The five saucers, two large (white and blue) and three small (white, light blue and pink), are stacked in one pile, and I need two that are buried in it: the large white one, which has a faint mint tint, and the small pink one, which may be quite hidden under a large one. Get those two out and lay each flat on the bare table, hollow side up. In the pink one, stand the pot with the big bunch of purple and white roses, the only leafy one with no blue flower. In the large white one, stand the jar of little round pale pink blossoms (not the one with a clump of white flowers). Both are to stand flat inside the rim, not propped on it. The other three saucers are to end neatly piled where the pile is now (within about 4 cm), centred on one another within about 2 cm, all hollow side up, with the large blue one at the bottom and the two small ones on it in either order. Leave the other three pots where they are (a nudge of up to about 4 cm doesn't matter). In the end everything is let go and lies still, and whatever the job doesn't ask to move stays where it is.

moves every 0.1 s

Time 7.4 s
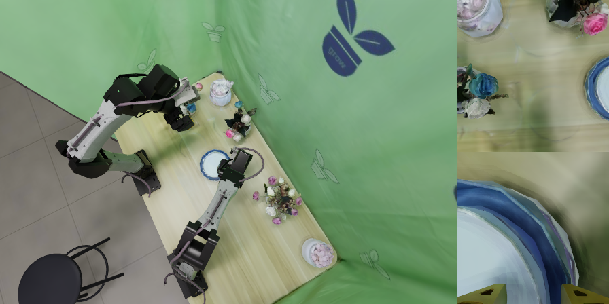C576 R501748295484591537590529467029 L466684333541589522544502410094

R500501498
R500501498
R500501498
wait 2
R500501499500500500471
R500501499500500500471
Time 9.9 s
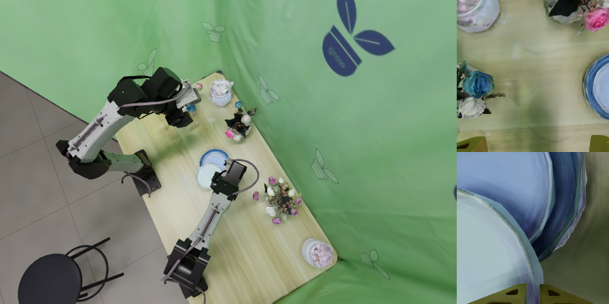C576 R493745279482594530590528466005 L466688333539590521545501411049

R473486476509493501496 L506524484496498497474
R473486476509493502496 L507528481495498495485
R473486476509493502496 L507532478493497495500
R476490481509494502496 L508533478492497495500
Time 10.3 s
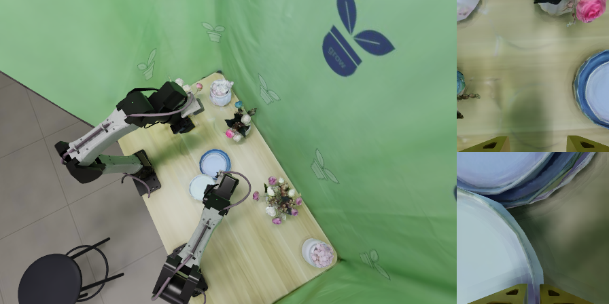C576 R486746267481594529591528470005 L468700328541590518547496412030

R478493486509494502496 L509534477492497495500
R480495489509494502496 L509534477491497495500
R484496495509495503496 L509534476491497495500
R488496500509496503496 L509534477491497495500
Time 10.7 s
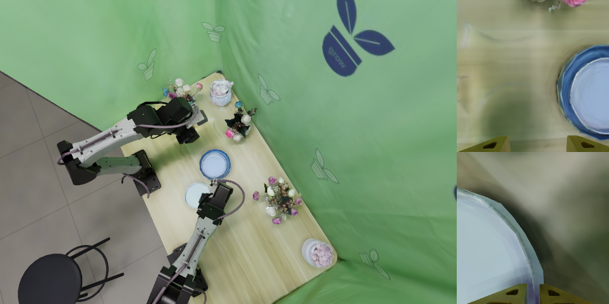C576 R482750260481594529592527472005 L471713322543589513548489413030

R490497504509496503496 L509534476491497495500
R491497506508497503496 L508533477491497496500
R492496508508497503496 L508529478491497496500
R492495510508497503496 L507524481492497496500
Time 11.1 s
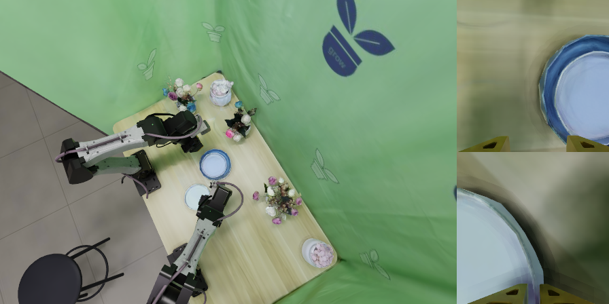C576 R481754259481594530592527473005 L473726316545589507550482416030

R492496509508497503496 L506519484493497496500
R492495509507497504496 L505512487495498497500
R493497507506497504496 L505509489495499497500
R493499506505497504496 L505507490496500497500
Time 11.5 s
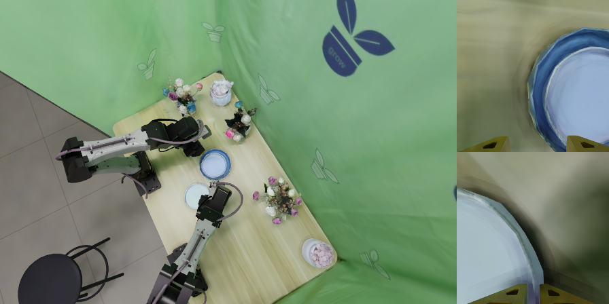C576 R481755260481593533593528474005 L474731313546589505552477418030

R493501505504497503496 L504508491496500497500
R494502504504498503496 L504507491497500497500
R494503503503498503496 L504506491497500498500
R494504502502498503496 L504505491497500498500
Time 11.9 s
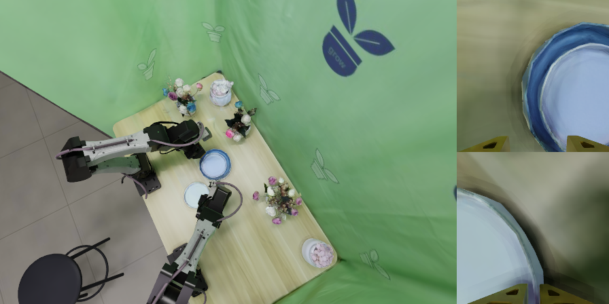C576 R480755261480591535592529476005 L475734311547588504553475419030

R494505502501498503496 L504505492497500498500
R495505501501498503496 L503504494497500498500
R496504500 L503502495
R496503498 L503501495
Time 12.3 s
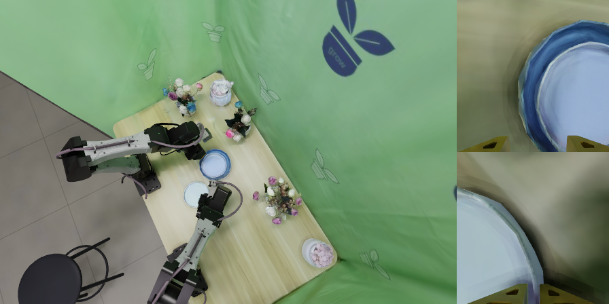C576 R480756262479591536592531477005 L475735311548588503553474420030

R497503498 L503500496
R497503498 L503500496
R497503498 L503499496
R497502498 L502500496
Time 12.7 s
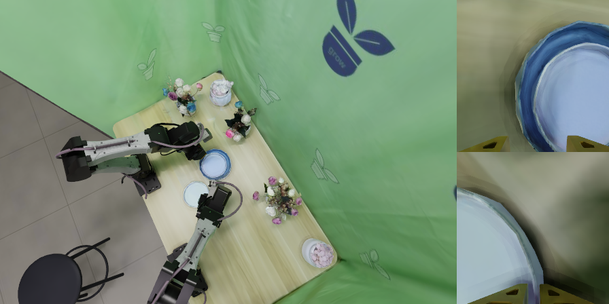C576 R480756262478591536592531477005 L475735310549587502553473420030

R497502498 L501500497
R497502498
R497502498
R498502498
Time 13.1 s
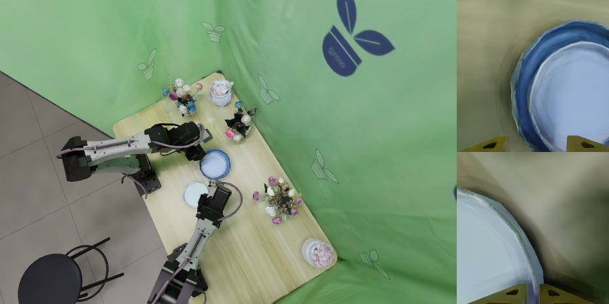C576 R479756262478590536592532477005 L475735309549587501552472420030

R498502498
R499501498
R499501498
R499500498499499500518 L502508504503501502515
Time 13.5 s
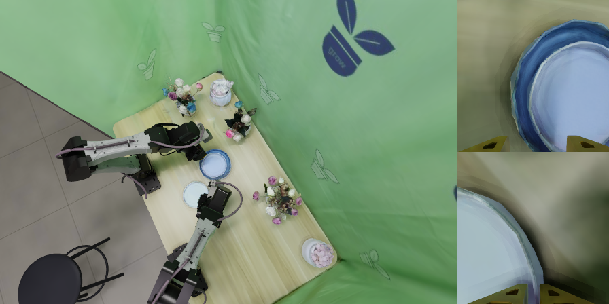C576 R479757262477591536592532478007 L476735309549587501552472419033

R499499499499499500518 L503515507506501504515
R500497501500500500512 L503522509508501506508
R503497501 L502523511509501506500
R505486502 L503521511508501505500
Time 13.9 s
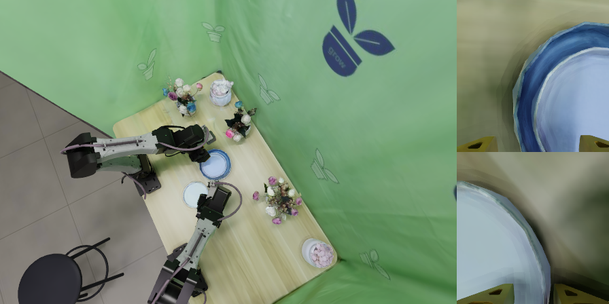C576 R478757261475590535592533479021 L478741310547588504551476418043

R507475503 L503520510507500504500
R509465502502502498500 L503516508505500503500
R512456507507501497500 L501513507504500503500
R513451513511501497500 L500509506503500503500
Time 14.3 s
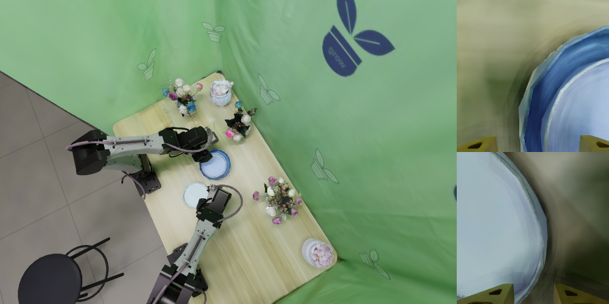C576 R478754255475593525592531475021 L480746311546589505552479417043

R512452517513501497500 L500507505503500502500
R510458517512501498500 L500506505503500502500
R508463514511501498500 L500506505503500502500
R507465513511501498500 L500506505503500502500
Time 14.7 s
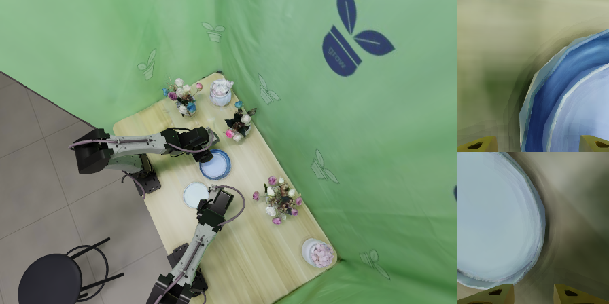C576 R479749253476593526592531476021 L481748312545589505552479417043

R507465512511501498500 L500505505503500502500
R507466512511501498500 L499505504503500502500
R507466513511501498500 L499505504503500502500
R506467512511501499500 L500506505503500501500
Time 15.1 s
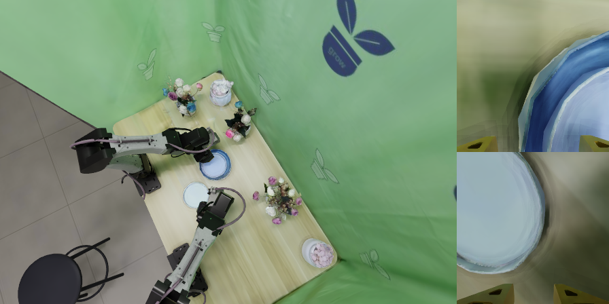C576 R479746251476593526592531476021 L481749312545589505551479417043

R507468514511501499500 L499505505503500502500
R506470516512501499500 L498504505503500502500
R505471517512501499500 L498503504503500502500
R504472517511501499500 L498502504503500502500
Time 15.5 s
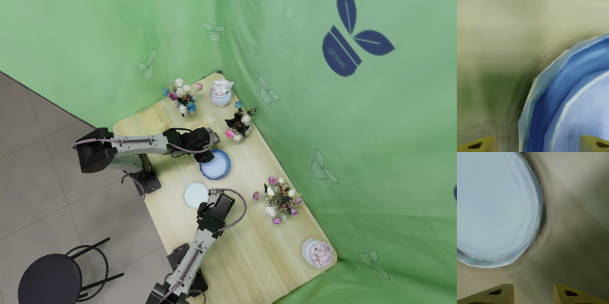C576 R480745251476593526592530476021 L482749312545589505551479417043

R504473517511501499500 L498502505503500502500
R504473517511501499500 L498502505503500502500
R504473517511501499500 L498502504503500501500
R502478514509501500500 L499501503
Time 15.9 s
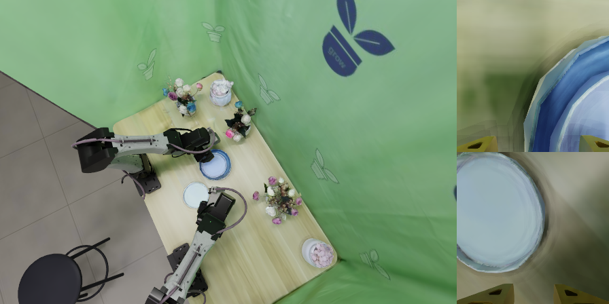C576 R481741253478592532593530478021 L481750312544589507552481417043

R500487509505501501500 L499500502
R499495504
R500498501
hold
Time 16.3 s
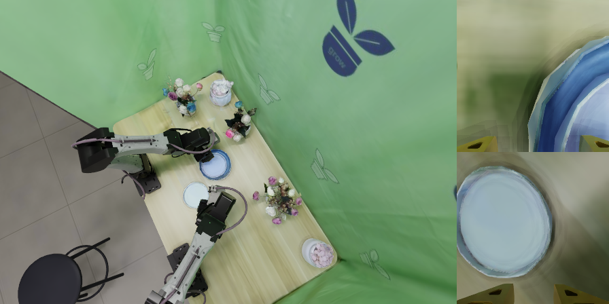C576 R481739255477591535592531479021 L481750313544589508552482416043

hold
hold
hold
L501499499500500500460
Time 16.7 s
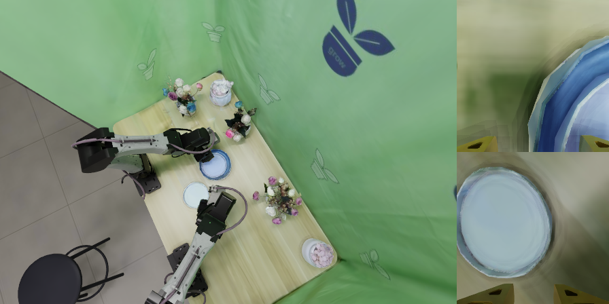C576 R481738255477591535592532478021 L481750313544589508552482416032

L501499499500500500460
L501499499500500500479
L500500500500499501491
L500500500500499501491
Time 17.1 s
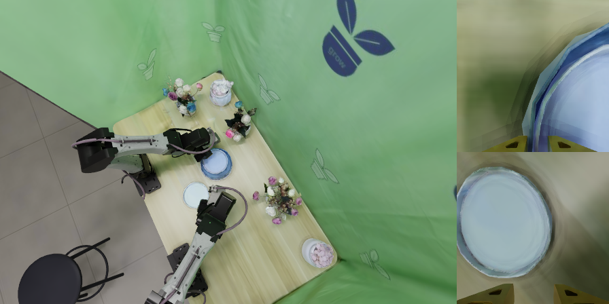C576 R481738255477591535592532478021 L481750313545589508551482416009

L500500500500499501492
L503495501497499498492
L506489502493500496492
L506475502493500496492
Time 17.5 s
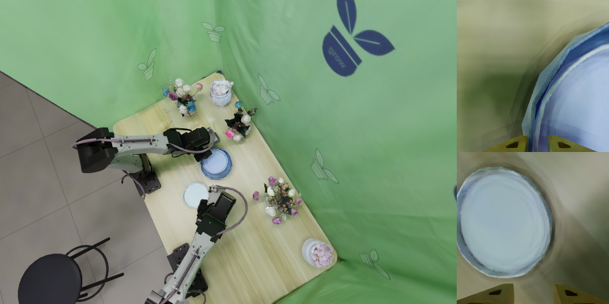C576 R481738255477591535592532478021 L481749313544590506552480417009

L507462502495500496492
L496461506498498494492
L485464512500495492492
L478470513500493493493
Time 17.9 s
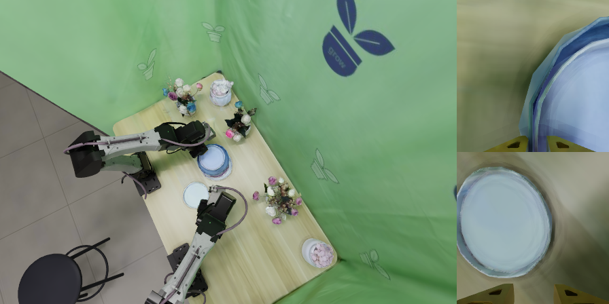C576 R481738255477591535592532478021 L476741315543590507557479421008

R505501509500501500508 L473482511499493494493
R510501517500502499508 L467495510498493496493
R514503523500503500500 L462502509498493497493
R510504517 L475502504498497497493
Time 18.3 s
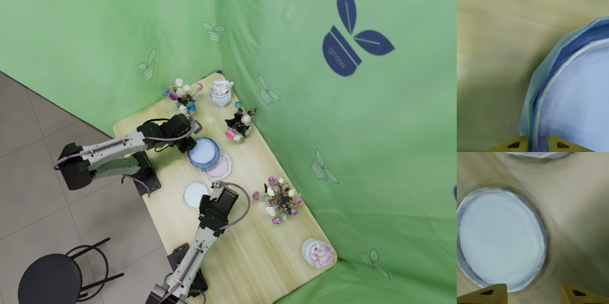C576 R484738260478591536592532477028 L464739320543589513566479428008

R513504522499503499500 L478500504498498496493
R518503530499505499500 L474501505498497496493
R523504538499506499500 L466503507498496497493
R517505528499505499500 L477501504499499496493
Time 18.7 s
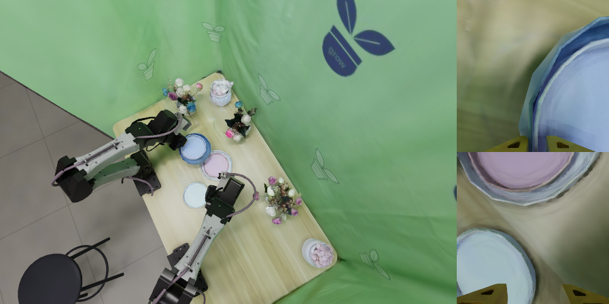C576 R490738269480591536591531473028 L453740324542589517572478434008

R516505528499505499500 L479501503499499496493
R517505529499505499500 L478501502499499496493
R518506530499504499500 L477502503499498496493
R515507526499504499500 L482501503500500495493
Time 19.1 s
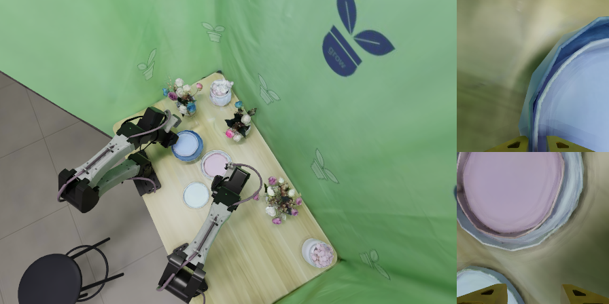C576 R496738278482591537590531468028 L444741327540589520577479440007

R510506519499503499500 L490500500499502495493
R508506515 L495500498499503495493
R507506514499502499500 L498501498499503495493
R506507513 L498501498499503495493
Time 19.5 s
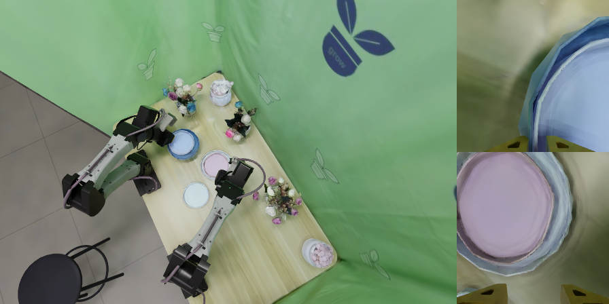C576 R499738283484591538589530466028 L440742328540589520578478442007

R504507511 L499501497499503496493
R503507509498501500500 L500501497499503496493
R503507509 L500501497499502495493
R502508508498501500500 L500501497499501495493
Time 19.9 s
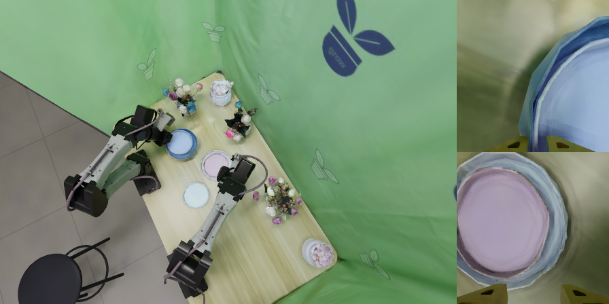C576 R502738286485591539589530465028 L438742329540589521578478442007

R502509507 L501501497499501495493
R500509504 L503500497499502495493
R499508503 L504499497499502495493
R498508502 L505498497499502495493
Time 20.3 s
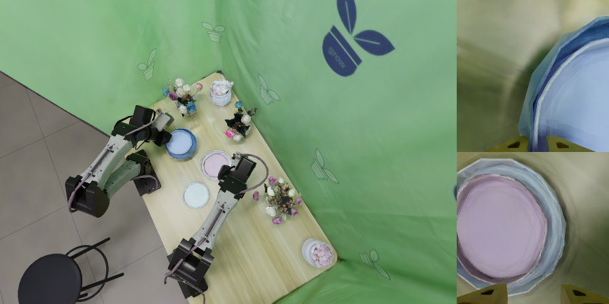C576 R502738287485591539589530465028 L437743329540589521579478442007

R498508501 L505498497499502495493
R498508501 L505498497499502496493
R498508501 L505498497499502496493
R498507501 L504499497499501496493
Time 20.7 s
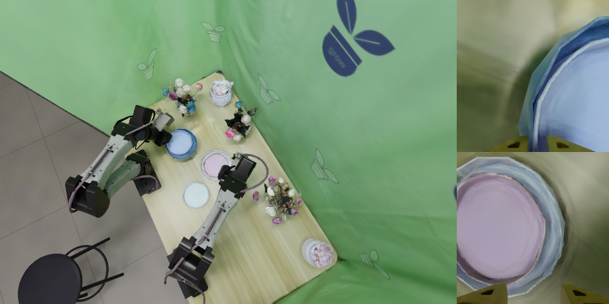C576 R502739287485591538589529464028 L438742329542589520578477441007

R498504501 L503499497499501497493
R499501501 L502500498
hold
hold
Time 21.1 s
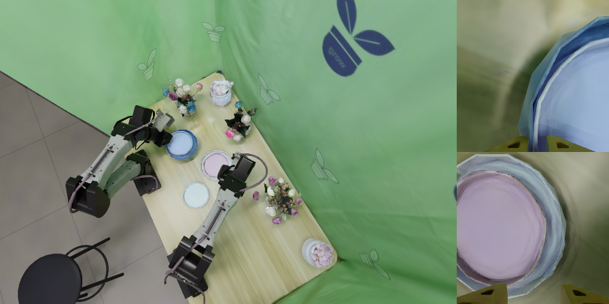C576 R502740287485592537589529464028 L438742328544588519576474441007

hold
hold
R504509504499501497518
R507518508498501494518
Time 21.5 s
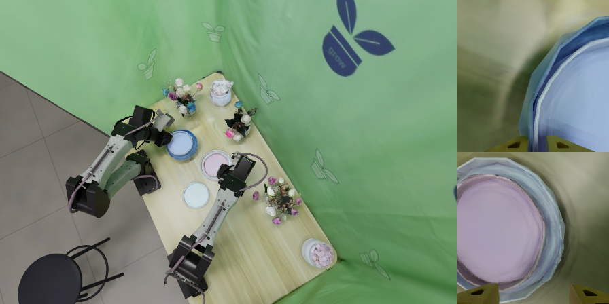C576 R503741288487592538589528464042 L438742328544588519576474441007

R509526509496501492508
R508528506495501492500
R507520503496501494500
R505516502498501496500
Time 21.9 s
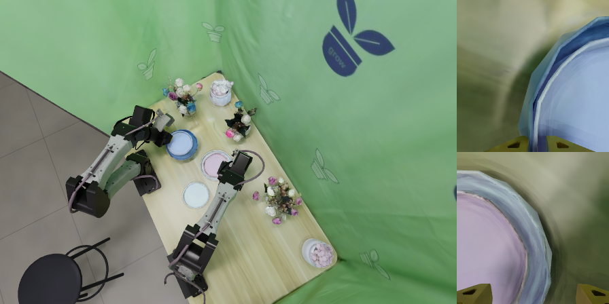C576 R504749292493594534591520463046 L438742328544588519576474441007

R503514502
R501515501
R498514497
R498514496497500501500
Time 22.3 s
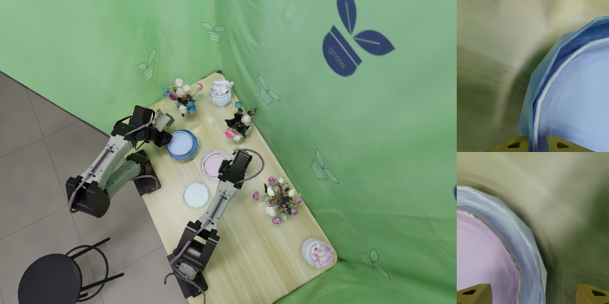C576 R505751294495593535591519463046 L438742328544588519576474441007

R498514496
R498515497
R497514498
R497513498
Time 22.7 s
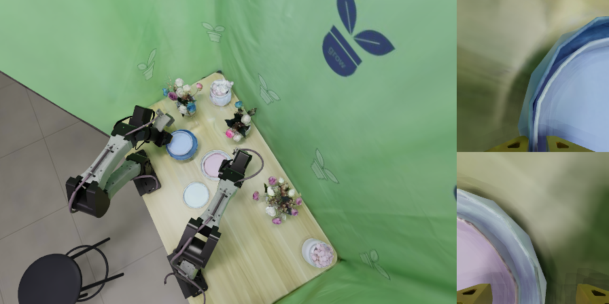C576 R505754294495594535591519463046 L438742328544588519576474441007

R497511496
R498509495
R498508494
R498507494
R498507494
R498507494
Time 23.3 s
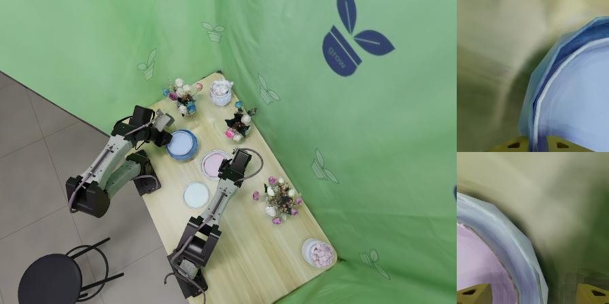C576 R505755295495594535591519463046 L438742328544588519576474441007

R498507494
R498506494
R499504496
R500502498
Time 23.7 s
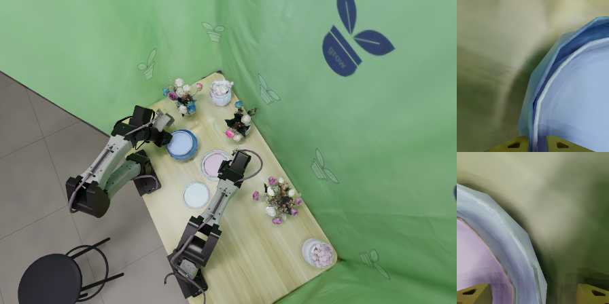C576 R505756294494594533591519463046 L438742328544588519577474441007

hold
hold
R500500500500500500460
R500500500500500500460
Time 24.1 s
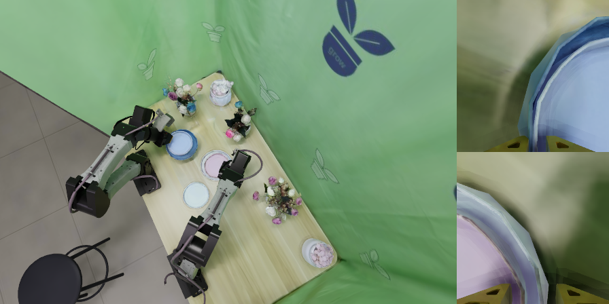C576 R505756294494594533591519463016 L438743328544588519577474441007

R500500500500500500477
R500500499500500500492
R500500499500500500492
R500500499500500500492
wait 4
R501495502501500504493
R502489505503501508493
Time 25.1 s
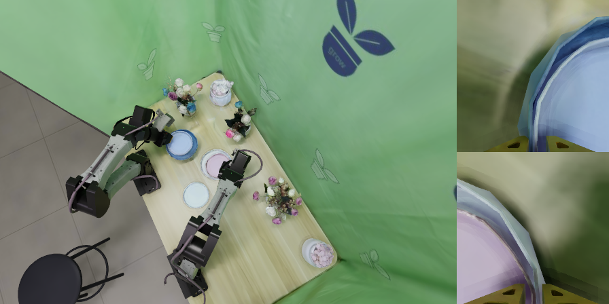C576 R504756293493594533591520463008 L438743328544588519577474441007

R501475506503500507493
R502461508503500505493
R505457499506504502493
R507457488508508501493
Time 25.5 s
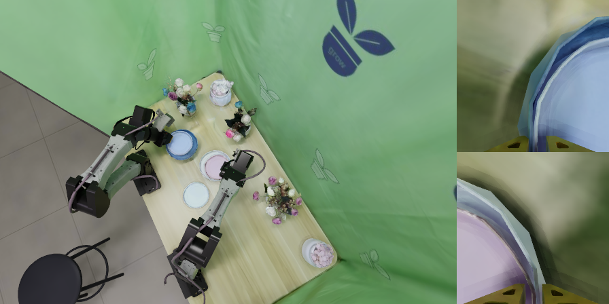C576 R504752290489595530589523460008 L438743328544588519577474441007

R507459477507510500493
R506464471507512500493
R504474467506512500493
R505482463505513499493
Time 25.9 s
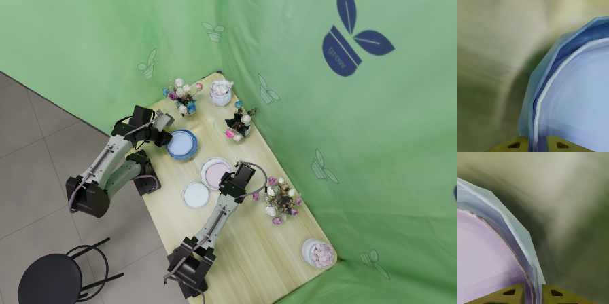C576 R504747278492594532583524450008 L438743328544588519577474441007

R506483477505510499493
R507482477506510498493
R508483473506511498493
R507484463505513498493
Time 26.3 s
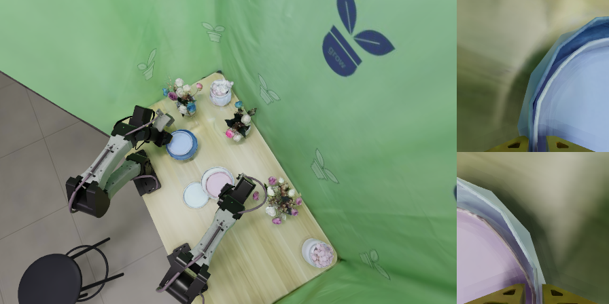C576 R505747267495594533577525441008 L438743328544588519577474441007

R508483477506510497493
R509484478505510497493
R510486473505511497493
R510487464504513498493
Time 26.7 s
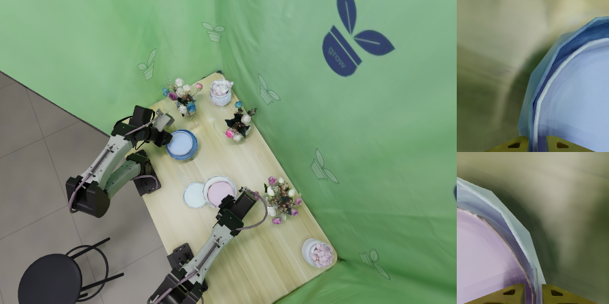C576 R506747255499594534570525433008 L438743328544588519577474441007

R509486476505510497493
R511486477505509497493
R513489472504510498493
R515489465504512498493
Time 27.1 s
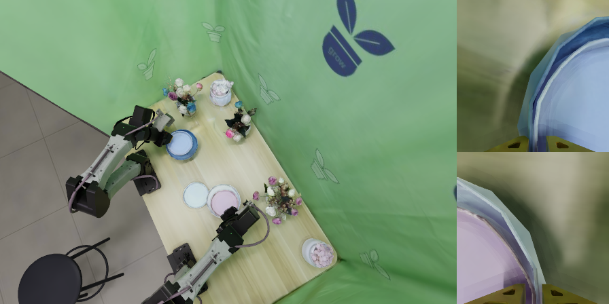C576 R509746245505594534560524424008 L438743328544588519577474441007

R510489477504508497493
R511490477504507498493
R514491473503508498493
R518491466503510498493
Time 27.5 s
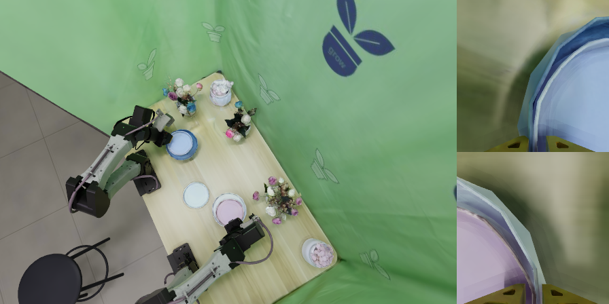C576 R513746234510594533549524416008 L438743328544588519577474441007

R512490478504506497493
R515490479504505497493 L507500497501502500493
R518491476504506498493 L515500494501504501493
R523491470504509498493 L521501492501505501493
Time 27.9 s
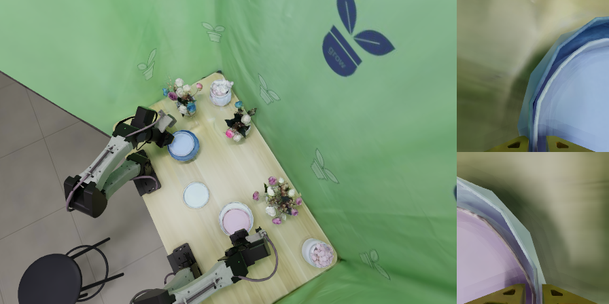C576 R519747224515594532539524411008 L441742327545587519574476437007

R516491481504505498493 L514502494
R519491484503504498493 L518503492499502501493
R524492481503506498493 L526503489499504502493
R531492475503508498493 L534503486500506502493
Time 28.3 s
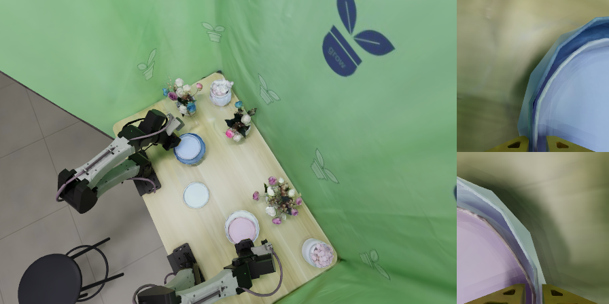C576 R523748214516594529528524407008 L450742324547587517568477430007

R528487485504505496493 L522504490499502503493
R532484486504505494493 L522503492499501503493
R537484484504506494493 L528500492501503502493
R544485477504509494493 L535499490501506502493
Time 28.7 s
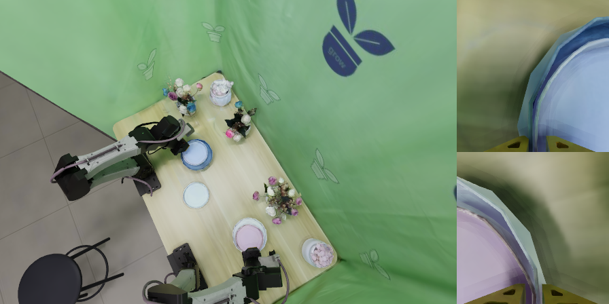C576 R530749206518594528518524405008 L458745319545589512563478425007

R536485485503506494493 L527495496502503501493
R536485484503506494493 L530492498503503499493
R539485481503507494493 L535491496504504499493
R545486474503509494493 L543491492503507499493
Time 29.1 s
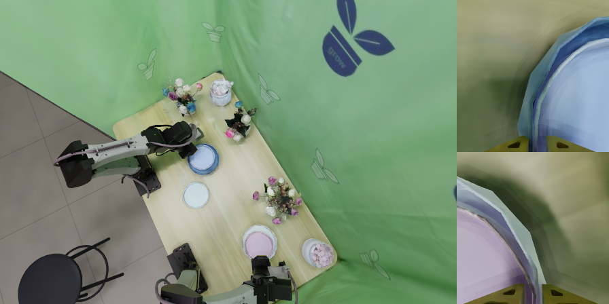C576 R538749199520594526508525403008 L467746315543590508557479421007

R536485483502506493493 L532492495503504499493
R535487484502507493493 L528495497503504499493
R534489483502508493493 L527498498503504499493
R536491481502509494493 L528499497503505499493
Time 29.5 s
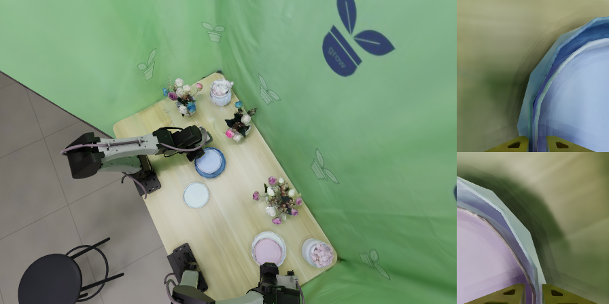C576 R545751192524594524500525403008 L474748312543590506552480417007

R527490487502507495493 L521496498503503499493
R523493492501504495493 L516499500502501498493
R520496494501502494493 L515502502502500498493
R520499494501501495493 L512506501
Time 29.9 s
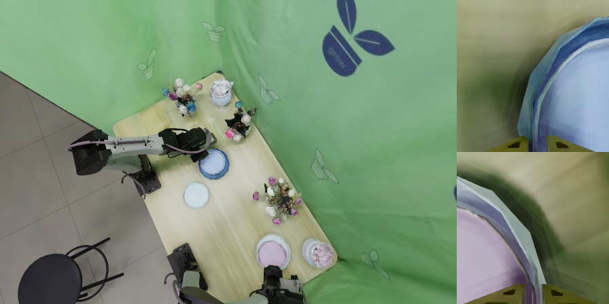C576 R548753190526594523496525403008 L478749312545589506551480416007

R516496495501501495493 L508505500
R514496497501500496493 L504506500
R513496498501500495493 L502508500
R511499498501500496493 L501511500
